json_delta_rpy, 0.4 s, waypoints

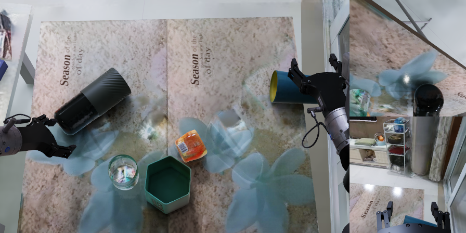R 567 -228 257, 94 14 -30, 15 -99 -2, 71. L 477 294 95, 36 -47 -81, 79 61 0, 70. Camera 121 43 1077, 38 0 -93, 0 -100 0

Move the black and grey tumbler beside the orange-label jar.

{"left": {"position": {"x": 16.8, "y": 22.6, "z": -5.2}, "rotation": {"roll": 1.9, "pitch": 1.3, "yaw": 1.4}}}
